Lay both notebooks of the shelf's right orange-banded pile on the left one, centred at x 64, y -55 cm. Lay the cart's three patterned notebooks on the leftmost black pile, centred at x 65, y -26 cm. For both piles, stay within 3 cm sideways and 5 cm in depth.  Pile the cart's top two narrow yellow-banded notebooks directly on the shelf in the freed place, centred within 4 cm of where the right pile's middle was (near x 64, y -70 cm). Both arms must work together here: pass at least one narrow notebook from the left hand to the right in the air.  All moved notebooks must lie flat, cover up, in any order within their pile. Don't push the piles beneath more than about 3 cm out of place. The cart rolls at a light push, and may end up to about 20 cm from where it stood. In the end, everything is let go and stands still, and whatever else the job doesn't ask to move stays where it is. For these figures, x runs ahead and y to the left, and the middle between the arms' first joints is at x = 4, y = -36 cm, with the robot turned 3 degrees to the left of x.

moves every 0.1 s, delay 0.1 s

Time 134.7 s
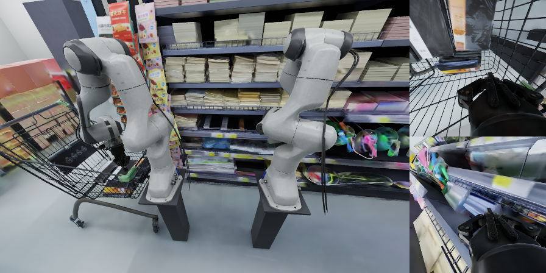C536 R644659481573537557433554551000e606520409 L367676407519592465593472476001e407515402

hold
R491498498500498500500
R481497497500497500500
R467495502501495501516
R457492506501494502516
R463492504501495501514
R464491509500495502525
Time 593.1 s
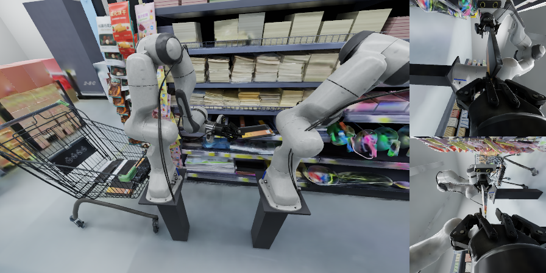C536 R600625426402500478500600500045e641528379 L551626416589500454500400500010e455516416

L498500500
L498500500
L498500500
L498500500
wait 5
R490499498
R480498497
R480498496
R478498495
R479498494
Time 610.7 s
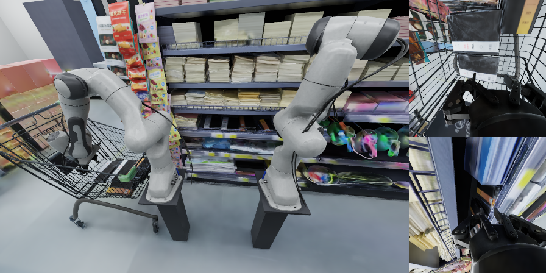C536 R623653473478542588512591460035e614513385 L298691429500597525480525405080e375541409

R516478473503484504500 L491550501499500502507
R511480479502487503500 L489542501499500503507
R509476476501486503500 L490538501500499503500
R505473472501483503500 L491533501
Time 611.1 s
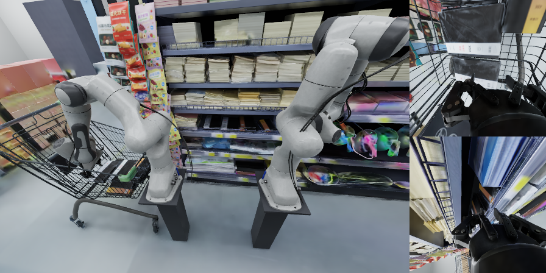C536 R627648466464538585517593466035e616513381 L298702429502597525480525405087e370549410

R502477478500487503500 L490523500
R503476478499488502500 L491521499
R501476479499488502500 L492520499
R500476479499488502500 L494520500
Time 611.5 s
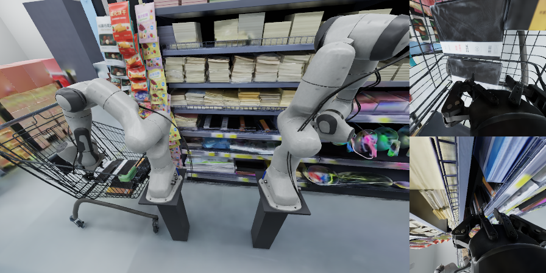C536 R627643458450535579520594472035e614512378 L298708430501597526481525405087e367553410

R501480485498492502500 L494517499
R501482488498494502500 L494516499
R499483489498494502500 L494514499500500503500
R499484490497494502500 L494513499
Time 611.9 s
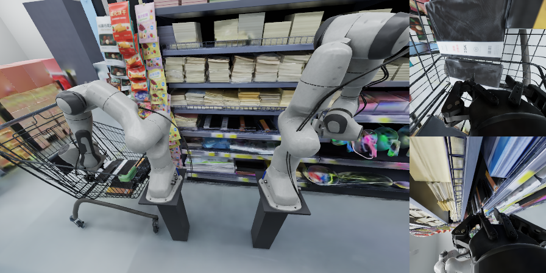C536 R628639453443534575522594475035e613512377 L298711430501597526481526405087e366556410

R500484491497495502500 L494513499
R500485492497496501500 L495512498
R500485493497496501500 L495512498
R500486493497496501500 L495512499
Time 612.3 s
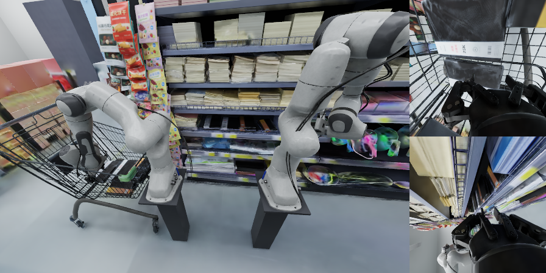C536 R627637450439533572523594476035e612511377 L298713430501596526481526405087e365558409

R500486493497497501500 L495511499
R500488495497498501500 L494510499
R500490497 L494508498
R500491499 L494507498
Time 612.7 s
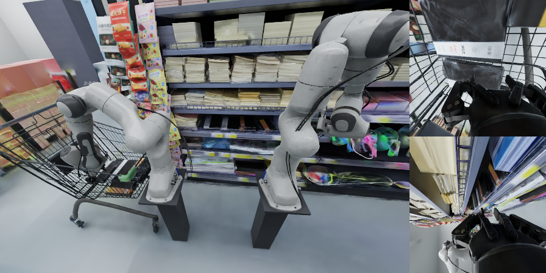C536 R627635449437533570524594477035e611511377 L298714430501596526481526405087e365559409

R501492500 L494506498
R501492500 L495506498
R501493500 L496505498
R500495500 L498504499
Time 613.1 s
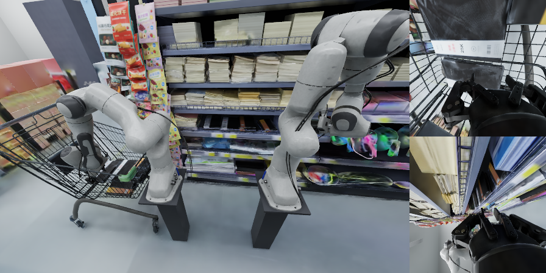C536 R627634449436534569523594475035e609511377 L297715430499597526480525405087e364559409

R499498500 L498502500
hold
R498502501
R497502501
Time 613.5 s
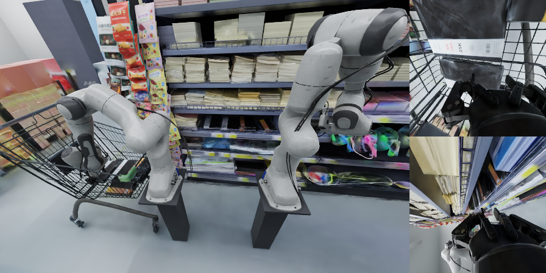C536 R628633448437535569523594474035e607510378 L297716430499597526480525405087e364560409

R497502501
R497502501
R498502501
R499502501
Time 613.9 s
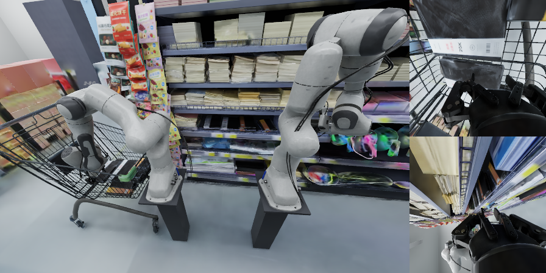C536 R627633448436535569523594474035e607510378 L297716430499597526480525405087e364561409

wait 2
R501501501
R501501501
R501501501 L502503501501500499500
R501501501 L502507502
R501501501 L502509502502500499500
R502501501 L501511503
R502501501 L499511503503500500500
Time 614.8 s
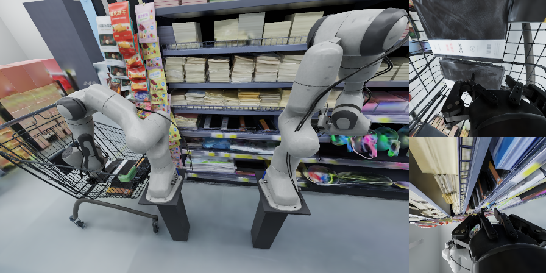C536 R627633449436534569523594474035e607510378 L298718430500596527481526405087e363562408

R502501501 L498511503
R502501501 L497509503503500500500
R502501501 L497506504
R502501501 L497503505503501500500
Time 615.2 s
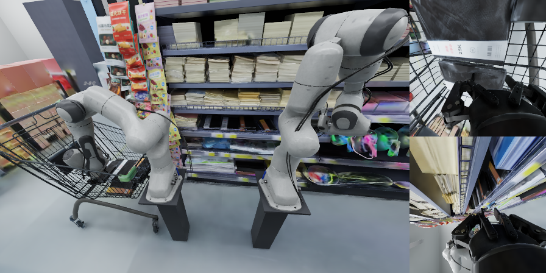C536 R627633448436535569523594474035e607510378 L298720431500596529481528406087e362563407

L498502506503501500500
L498501505503500500500
L499501504
L499502503
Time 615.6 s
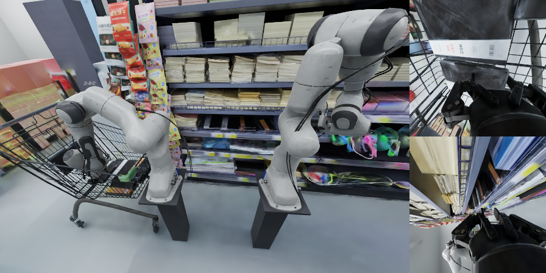C536 R627634448436535569523594474035e607510378 L298720432500595530481530407087e362563407

L499502502
L499502502
L499502501
L499502501
L499502501
L499501501
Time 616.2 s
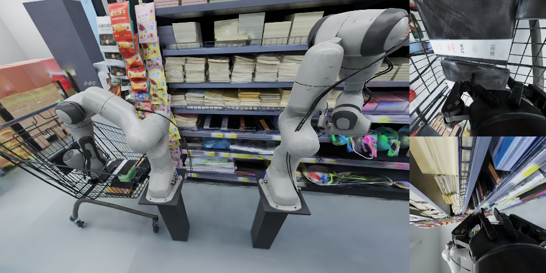C536 R627634449436535569523594474035e608510378 L298720433500595531481530407087e362564406

hold
hold
hold
hold
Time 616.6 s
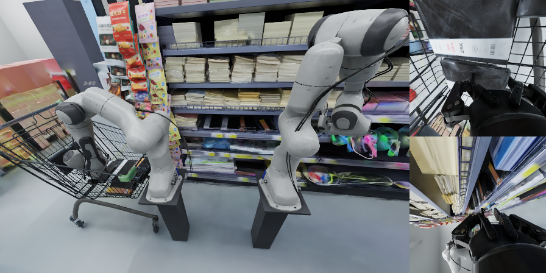C536 R627634449436535569523594474035e608510378 L298720433499595531481530407087e362564406

hold
L501498502502501499500
L501496503
L501494504503501499500
L501492505503500499500
L501493505
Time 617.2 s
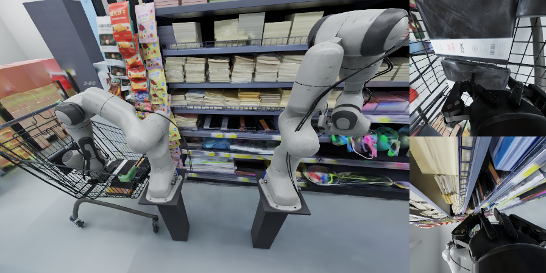C536 R627634449436535569523594474035e608510378 L298720433500594533480532407087e361564405

L501493504
L502494504
L502494504
L502494504
L502494504
L502494503
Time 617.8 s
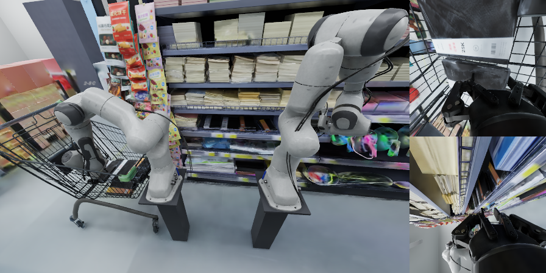C536 R627634449436535569523594474035e608510378 L297719434501594534481533408087e361564405

L502495502
L502496500
L502498499
L503499498
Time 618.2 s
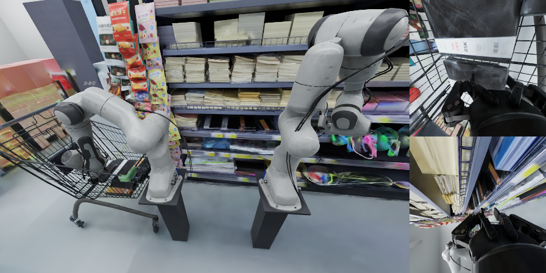C536 R627634449436535569523594474035e608510378 L297718435501594535481534408087e362563405

L502499498
L502500498
L502501498
L501501498
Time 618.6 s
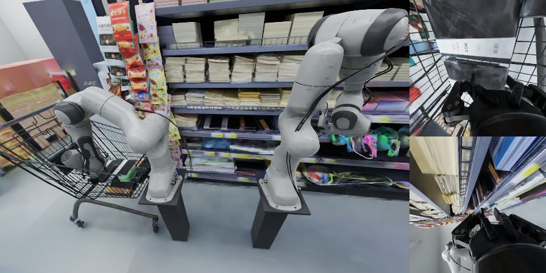C536 R627634449436535569523594474035e608510378 L298718435501594535481534408087e362563405

L500501498
L500502498
L499501499
L499501499
L499501499
L499501499
L499501499
L496502495498500501500
L494502492497500501500
L491505492497500501500
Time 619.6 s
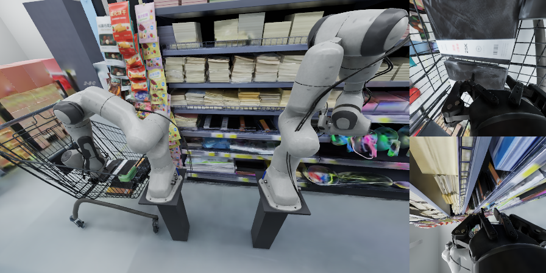C536 R627634449436535569523594474035e608510378 L298718434501594534481534408087e362562405

L488507493496500501500
L488509496
L489511499498501500500
L491511503
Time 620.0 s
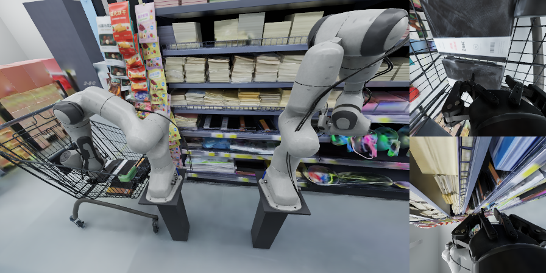C536 R627634449436535569523594474035e608510378 L296718432500594534481533408087e362563405

L493511506500501499500
L495510507
L496509508
L496508508501501499500
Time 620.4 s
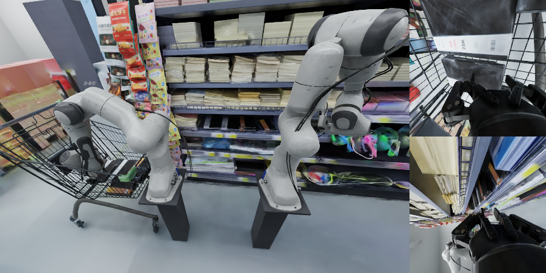C536 R627634449436535569523594474035e608510378 L296718433500594535481534408087e361563405

L496507509
L497506511502501499500
L497506511
L497506512503501499500
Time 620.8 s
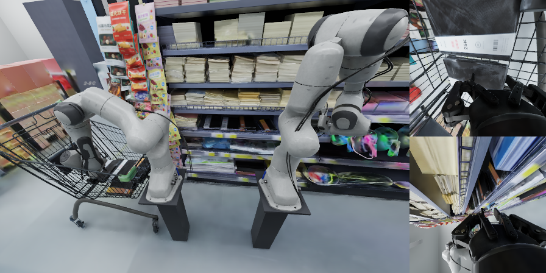C536 R627634449436535569523594474035e608510378 L296718435501593536480535408087e361563405

L497506512504500499500
L498506515505500499500
L498506517505501499500
L499506519505501499500
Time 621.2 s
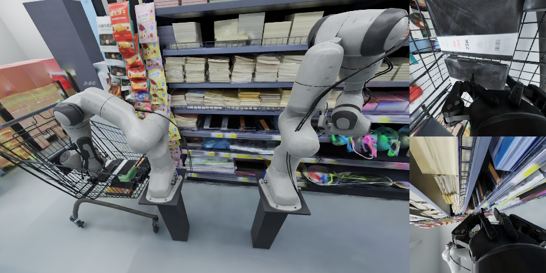C536 R627634449436535569523594474035e608510378 L296718436501593537481537409087e361563404

L499506520505501499500
L499506520506501499500
L499506520506501499500
L499506519506501499500
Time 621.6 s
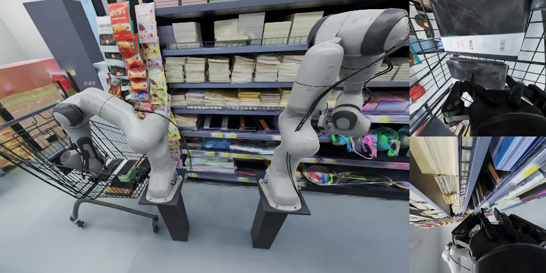C536 R627634449436535569523594474035e608510378 L297717438502592540481539410088e361563403

L498506519506501499500
L498506520506501499500
L498506521506501499500
L498507519505501499500
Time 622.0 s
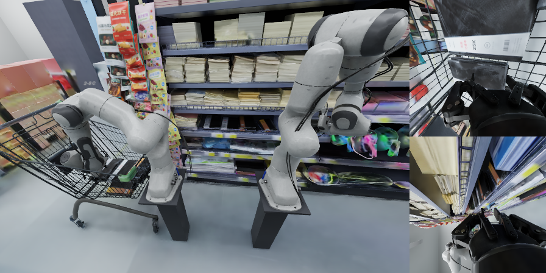C536 R627634449436535569523594474035e608510378 L297717441503590543481543412088e361564402

L498507516504500499500
L498508514503500499500
L498508513503500499500
L498508513503500499500
